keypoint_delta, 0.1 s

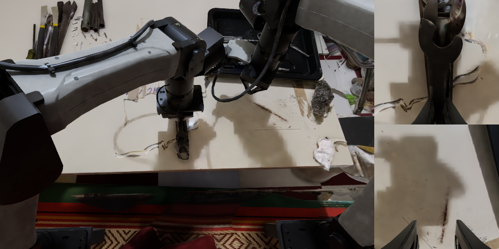R 173 459 306, 1 100 -1, 47 0 88, 34. L -12 496 235, -1 100 -2, 100 1 8, 11. Camera 557, 1 92 39, 100 -1 0

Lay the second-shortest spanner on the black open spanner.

R500500500502500504498500496 L501500501490500500511501501
